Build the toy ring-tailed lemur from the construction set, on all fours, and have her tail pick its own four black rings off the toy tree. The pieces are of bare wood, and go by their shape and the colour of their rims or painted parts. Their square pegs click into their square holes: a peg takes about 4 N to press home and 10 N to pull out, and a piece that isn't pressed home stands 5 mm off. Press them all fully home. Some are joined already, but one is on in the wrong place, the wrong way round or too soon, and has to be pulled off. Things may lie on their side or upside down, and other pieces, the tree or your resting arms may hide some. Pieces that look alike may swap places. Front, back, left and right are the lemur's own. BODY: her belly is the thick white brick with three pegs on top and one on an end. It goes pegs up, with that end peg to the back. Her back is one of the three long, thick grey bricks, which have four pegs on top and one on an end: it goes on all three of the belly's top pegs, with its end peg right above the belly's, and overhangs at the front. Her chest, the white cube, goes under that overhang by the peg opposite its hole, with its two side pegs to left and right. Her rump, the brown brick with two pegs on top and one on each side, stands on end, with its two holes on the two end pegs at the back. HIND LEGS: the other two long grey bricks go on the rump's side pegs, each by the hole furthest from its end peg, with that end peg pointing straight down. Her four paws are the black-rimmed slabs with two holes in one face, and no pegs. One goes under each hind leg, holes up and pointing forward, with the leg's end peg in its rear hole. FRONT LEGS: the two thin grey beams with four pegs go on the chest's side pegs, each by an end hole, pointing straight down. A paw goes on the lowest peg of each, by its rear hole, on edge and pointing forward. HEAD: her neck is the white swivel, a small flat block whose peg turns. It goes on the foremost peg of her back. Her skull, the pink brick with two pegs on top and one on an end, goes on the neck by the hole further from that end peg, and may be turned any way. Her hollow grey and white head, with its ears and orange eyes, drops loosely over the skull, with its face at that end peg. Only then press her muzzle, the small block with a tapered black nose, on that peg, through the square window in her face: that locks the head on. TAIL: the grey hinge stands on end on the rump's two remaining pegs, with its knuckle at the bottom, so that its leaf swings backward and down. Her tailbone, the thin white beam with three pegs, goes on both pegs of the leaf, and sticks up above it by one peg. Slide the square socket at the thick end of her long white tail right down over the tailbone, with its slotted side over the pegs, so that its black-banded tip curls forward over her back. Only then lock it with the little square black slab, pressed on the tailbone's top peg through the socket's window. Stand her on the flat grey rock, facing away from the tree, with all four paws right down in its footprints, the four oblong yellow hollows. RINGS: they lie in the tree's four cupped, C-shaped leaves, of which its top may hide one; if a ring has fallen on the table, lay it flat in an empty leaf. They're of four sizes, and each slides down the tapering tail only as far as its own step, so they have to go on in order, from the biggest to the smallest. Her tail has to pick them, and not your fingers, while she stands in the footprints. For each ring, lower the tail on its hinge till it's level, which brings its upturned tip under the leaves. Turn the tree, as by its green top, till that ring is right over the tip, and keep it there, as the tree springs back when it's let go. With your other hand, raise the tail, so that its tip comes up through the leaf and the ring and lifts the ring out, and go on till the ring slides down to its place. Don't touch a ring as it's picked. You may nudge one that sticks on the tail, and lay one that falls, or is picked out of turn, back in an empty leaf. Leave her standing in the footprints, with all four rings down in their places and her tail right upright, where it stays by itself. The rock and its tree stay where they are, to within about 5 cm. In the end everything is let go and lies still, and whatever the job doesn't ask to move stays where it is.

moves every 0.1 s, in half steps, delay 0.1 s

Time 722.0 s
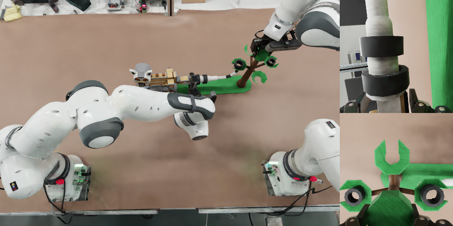C570 R602694386501600499401501490058e692625308 L527740386491523597495597476057e444645299

R501506497
R501506497
R501506497 L501496497499500496500
R501506497 L502492499501498491500
R501506497 L502488499501496485500
R501506497 L502484499503496478500
R501506497 L501482497503494473500
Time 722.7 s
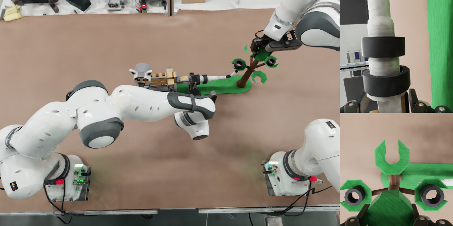C570 R602694386501600499401501490058e692625308 L527739386490524597497597476057e444645299

R501506497 L499478496504494471500
R501506497 L498474494506494470500
R501506497 L496470495505492468500
R501506497 L494464494507492468500
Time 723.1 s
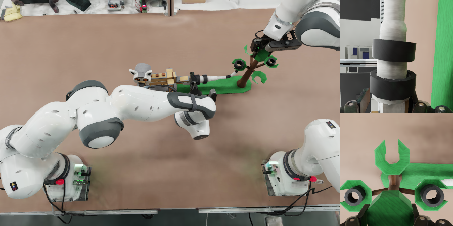C570 R602694386501600499401501490058e692625308 L528739386491524597510597477057e444645299

R501506497 L494460494507490466500
R501506497 L492454495508490463500
R501506497 L492450495509490461500
R501506497 L486442492511488449500
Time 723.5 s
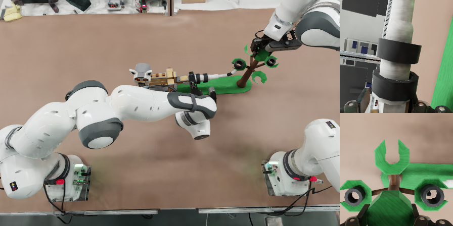C570 R602694386501600499401501490058e692625308 L528737386491524597525594479057e444644298

R501506497 L482436492513486438500
R501506497 L472434489513484431500
R501506497 L463434486513484429500
R501506497497512499490 L454436485512484428500
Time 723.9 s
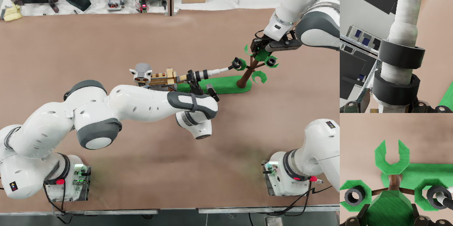C570 R602694386501600499401501490058e692625308 L529732386491522597553583486057e443642297

R501506497497522499490 L448438485512484428500
R501506497497544499490 L443440485514484429500
R501506497497560499490 L439444484513484429500
R501506497497578499490 L437450485512486434500
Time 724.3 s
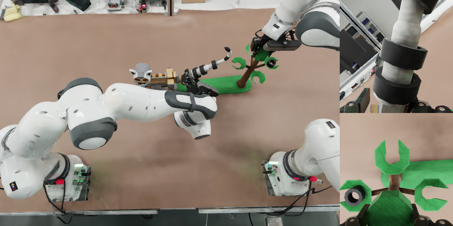C570 R602694386501600499400501502058e692624308 L526725385491520598581559495057e441638296

R501506497497588499490 L437454485512486438500
R501506497498596501490 L441462485507490450500
R501506497499600498490 L447468488505492462500
R501506497499602498490 L454476489504494475500
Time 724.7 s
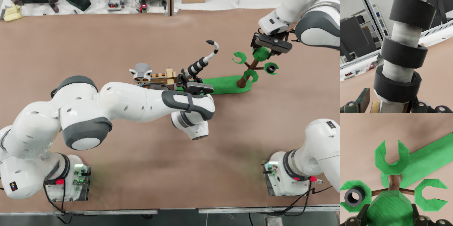C570 R602694386499600498410500544058e691623307 L522721384491517598594533502057e439633296

R501506497501602497490 L459480492503496486500
R501506497501602497490 L463484492501496491500
R501506497501600496490 L465486491502496493500
R502506499501600496490 L467486491501496496500
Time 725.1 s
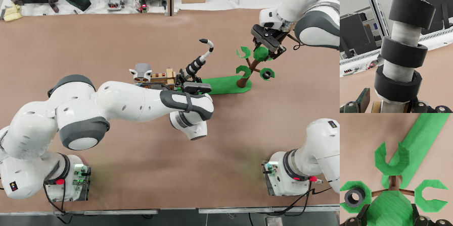C570 R602694386497600498444500583058e688617302 L521720384491517598596527504057e438632295

R502506499501602496490 L467486491
R501506497500602494490 L468488493
R501506497500602494490 L468488493
R501506497498602494490 L468488493
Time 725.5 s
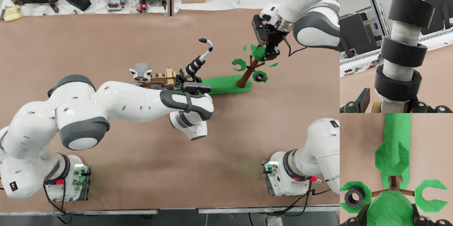C570 R601694386496600499491501600058e684611298 L521720384491517598596527504057e438632295

R501506496498602494490 L469488492
R502506495499596496490 L469488492
R502506495499590496490 L471490491
R502506495499570496490 L474492493
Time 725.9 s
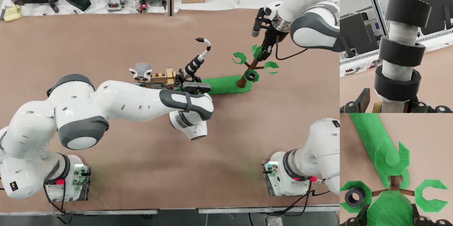C570 R602694386497600500539501592058e678606294 L520719384491517598596527505057e438631295

R501506497499556496490 L476494494
R501506497499536498490 L476494494
R502506499499522498490 L477494496
R500506500500514500490 L477494496
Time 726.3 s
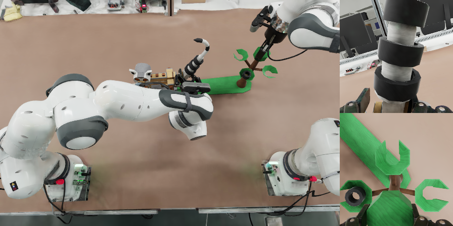C570 R602694386498600500560501580059e674603292 L520719383491517598596527505057e438631295

R500506500500510500490 L477494496
R500506500500508500490 L477494496
R500506500500508500490 L477494496
R500506500500508500490 L479496495
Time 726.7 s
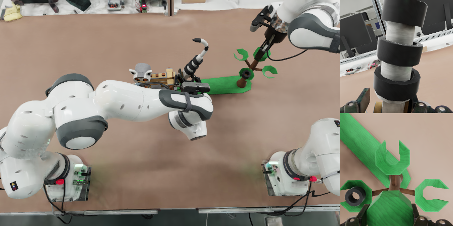C570 R602694386498600500562501579059e674603291 L519719383490517598596526505057e437630295

R500506500500508500490 L486498497
R500506500500508500490 L493498498
R500506500500508500490
R500506500499506498490
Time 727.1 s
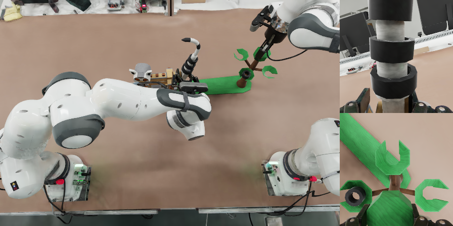C570 R602694386498600500563501578059e674603291 L517718383490517598596526506057e436629296

R500506500
R500506500
R500506500
R500506500
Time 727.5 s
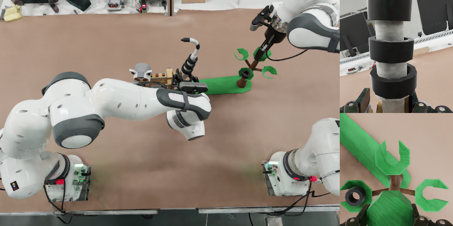C570 R602694386498600500564501576059e672602290 L517718383490517598597526506057e436628296

R500506500
R500506500
R500506500
R500506500 L504504501500502506500
R500506500 L509506501500504511500
R500506500 L516512503497506527500
R500506500 L524518506495510540500
R500506500 L533524509492512554500
R500506500 L542532510490514561500
